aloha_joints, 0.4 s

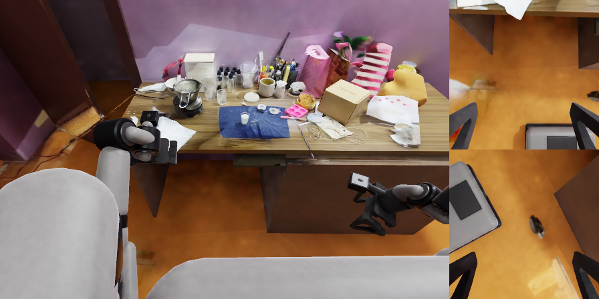R joints 44 79 35 -131 19 30 -54, 375 -315 105, 20 37 -91, 88 -47 0, 89. L joints 5 17 11 -130 38 89 19, 510 256 202, 53 0 -85, 1 -100 0, 89. Torso joints 698. Base. Camera 63 59 685, 70 0 -71, -1 -100 -1
[0.091, 0.293, 0.199, -2.273, 0.670, 1.561, 0.339, 0.99, 0.765, 1.379, 0.615, -2.295, 0.333, 0.522, -0.939, 0.99, 0.698, 0.000, 0.000, 0.000]

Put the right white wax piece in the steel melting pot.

[0.091, 0.293, 0.200, -2.274, 0.670, 1.561, 0.339, 0.99, 0.765, 1.378, 0.615, -2.295, 0.333, 0.523, -0.939, 0.99, 0.698, 0.020, 0.001, 0.002]
